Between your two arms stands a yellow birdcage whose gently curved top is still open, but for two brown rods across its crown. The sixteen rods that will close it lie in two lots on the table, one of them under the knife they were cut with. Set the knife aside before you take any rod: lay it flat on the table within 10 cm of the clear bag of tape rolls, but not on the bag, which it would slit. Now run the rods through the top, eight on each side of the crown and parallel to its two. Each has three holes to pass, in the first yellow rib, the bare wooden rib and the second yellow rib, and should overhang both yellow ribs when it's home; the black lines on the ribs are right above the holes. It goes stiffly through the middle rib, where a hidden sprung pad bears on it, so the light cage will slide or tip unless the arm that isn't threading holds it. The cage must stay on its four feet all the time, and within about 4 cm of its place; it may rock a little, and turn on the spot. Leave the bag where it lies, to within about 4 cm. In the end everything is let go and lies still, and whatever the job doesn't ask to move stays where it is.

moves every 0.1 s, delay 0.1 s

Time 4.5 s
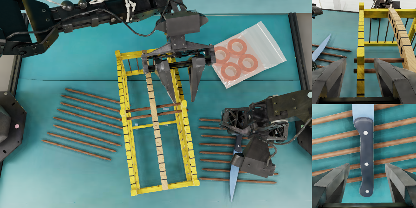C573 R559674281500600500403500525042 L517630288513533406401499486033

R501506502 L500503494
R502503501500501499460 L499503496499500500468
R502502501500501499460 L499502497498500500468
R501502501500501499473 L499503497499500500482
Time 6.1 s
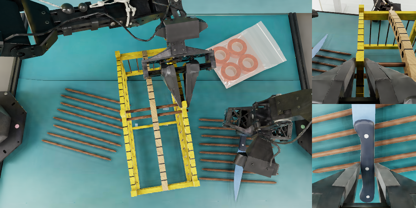C573 R562671282502600500404502526017 L517631287514531406401500485009

R518483537500529503490 L500508500501500500492
R527492545500536502490 L500511500502500499492
R531496547500537501490 L500512500
R533498547500537500490 L500513500
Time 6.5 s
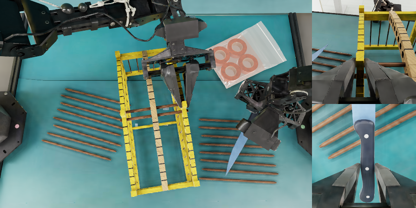C573 R569666294500600500418500557017 L517631287514530406401501485009

R534498547500537500490 L500512500
R530499542500534500490 L499512500
R527501538501531500490 L499512501
R518508526501521500490 L500512501
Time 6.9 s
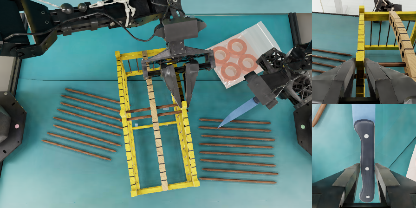C573 R580666310500600499449501586017 L517631287515530406401501485009

R512514518501513500490 L500512500
R506517508500506500490 L500512500
R502517504 L500512500
R501511502 L500512500
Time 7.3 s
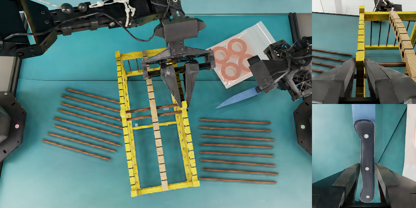C573 R584670316500600500463500593017 L517631287515530406401501485009

R500505501 L500513500
R500502501 L500511500
L500512500
L500512500
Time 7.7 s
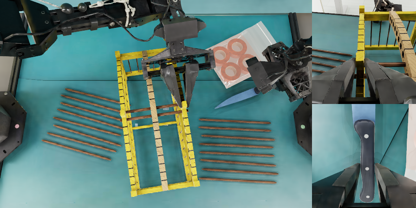C573 R584672316500600500463500593017 L517631287515530406401501485009

L500512500
L499512500
L500511500
L500512500
L500512500
L500512500
L500513500
L500512500
L500512500
R501503500 L500512500
R501507499 L500512500
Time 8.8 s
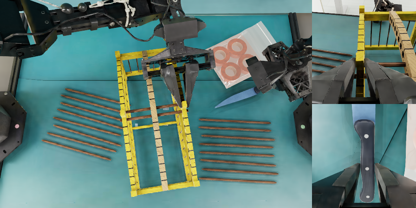C573 R584672316500600500464500593017 L517631287515530406401501485009

R501510499 L500512500
R500511500500499501490 L500512500
R500510499 L500512500
R500507500 L500512500
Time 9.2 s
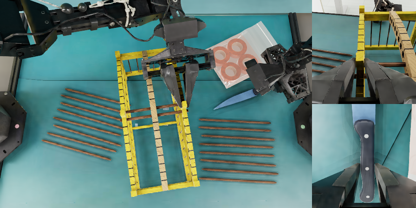C573 R584676316500600500464500593017 L517631287515530406401501485009

R499503500 L500512500
L500512500
R500501500501499500514 L500512500
R500501500501500500514 L500512500
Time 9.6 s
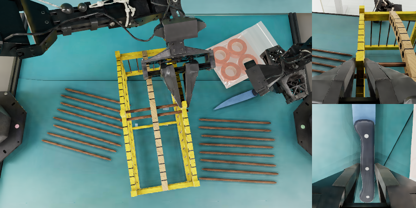C573 R584677316500600500463500593017 L517631287515530406401501485009

R500501500500500500511 L500513500
L500512501
L500513500
L500512500
L500512500
L500512500
L500513500
R500492500 L500512500
R499484500 L499513499
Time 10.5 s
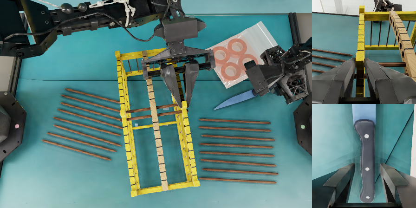C573 R585677316500600500464500593029 L517631287515530406401501485009

R498472498 L500512500
R495464498 L500512500
R492468480502504502500 L500512500
R490476461501507502500 L499513500
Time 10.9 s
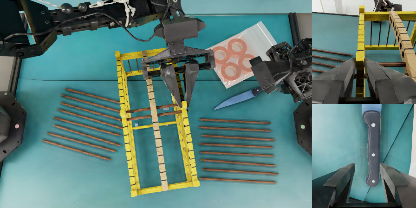C573 R585669313500600499465501594029 L517631287515530406401501485009

R488485442500509502500 L500512500
R490492430499510501500 L500512501
R491494426499510501493 L500512500
R491495425499510501493 L500512500
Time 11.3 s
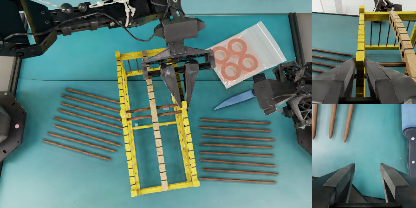C573 R581663294498600499480500598028 L517631287515530406401501485009

R492495426499510500493 L500512500
R491494426499510501500 L500512500
R488493430499509502500 L500512500
R486493432499509502500 L500512500
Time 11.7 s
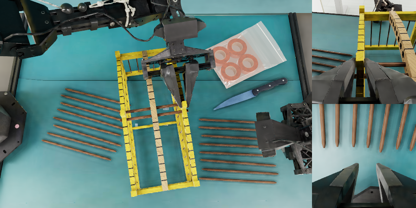C573 R580662268499600498496502600020 L517631287515530406401501485009

R487500446499507502500 L500512500
R489508458499506502500 L500512500
R491516473499503503500 L500512500
R493522484 L500512500
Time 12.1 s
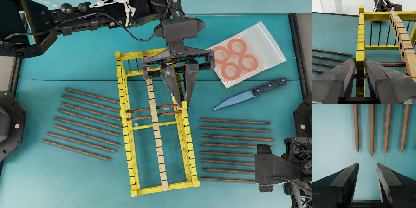C573 R578664251499600498506502600020 L517631287515530406401501485009

R494520491 L500512500
R497518496 L500513500
R499510498 L500512500
R499504498 L500512500
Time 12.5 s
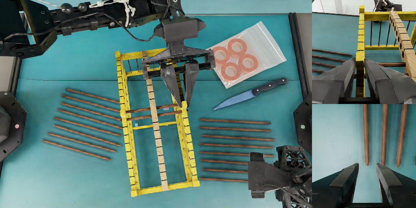C573 R576671249497600498507502600020 L517631287515530406401501485009

L500513500
L500512500
L500512500
L499511500
L500512500
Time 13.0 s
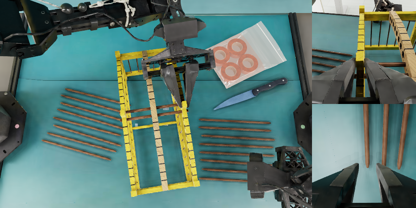C573 R576671248497600498506503600020 L517631287515530406401501485009

L500511500
L499512500
L500513500
L500512500
L500512500
L500513500
R501505500500500499500 L500513500
R501510500501500498500 L500512500
R501513499 L499511500
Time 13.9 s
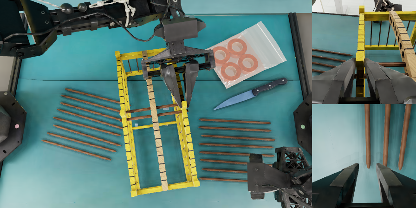C573 R576672248497600498506502600020 L517631287515530406401501485009

R501513499501500498500 L500512500
R501510499 L500512500
R501507500 L500512500
R500505500500500499500 L500512499
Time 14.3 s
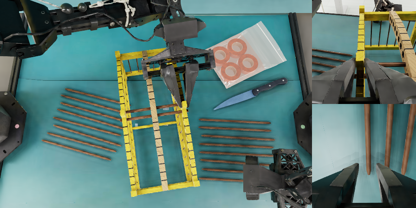C573 R576676248499600499506501600020 L517631287515530406401501485009

R501505500 L500512500
R500504500 L500511500
R500504500 L500512500
R500502500 L500512499
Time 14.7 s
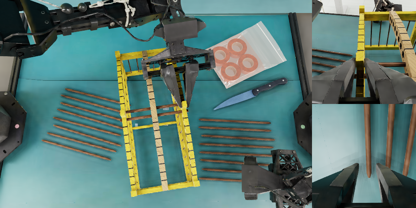C573 R576678248500600499507501600020 L517631287515530406401501485009

L500512500
L500512500
L500513500
L500512500
L500512500
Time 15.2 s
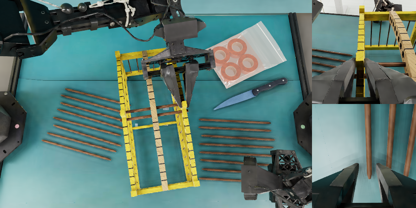C573 R576678248500600499507501600020 L517631287515530406401501485009

L500512500
L500512500
L500512500
L500512499
L500512500
L500512500
L500512500
L500512500
L500512500
L500512500
L500512500
R500502501 L500512500
R499503500 L500512500
R499503500 L500513500
R500503500 L499512500
R499502499 L500513500
R499502500 L500512500
R499502500 L500512501
R499502499 L500513500
R500503500 L500511500
R499503500 L500512500
R500503500 L500512500
R500503500 L500513500
R499503500 L500512500
R499502499 L499512500
R499502499 L500512500
R499502499500500500492 L500512500
R500502500501500499492 L500513500
R500500500500500499482 L499512500
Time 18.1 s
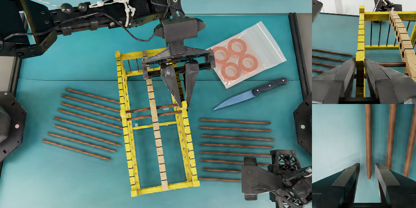C573 R576678248499600499506501600015 L517631287515530406401501485009

R499499500500500500486 L500513500
R500500500 L500513500
R500500500 L500513499
L500512500
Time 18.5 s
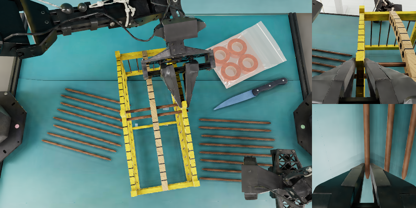C573 R576678248500600500506500600005 L517631287515530406401501485009

L500511500
L500512500
L499512500
L500512499
L500512500
L500512500
R500491501 L500512500
R500483502 L500512500
R499468507 L500511500
R498456511500498500496 L500511500
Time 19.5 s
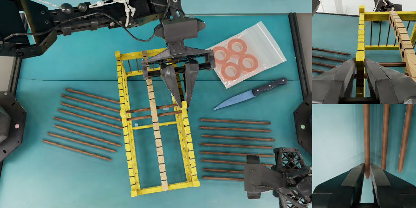C573 R578675249501600500505500600005 L517631287515530406401501485009

R498443519500493501496 L500512500
R499437525500488501496 L500512500
R499441525499488501496 L500512499
R498447522499490501496 L500512500
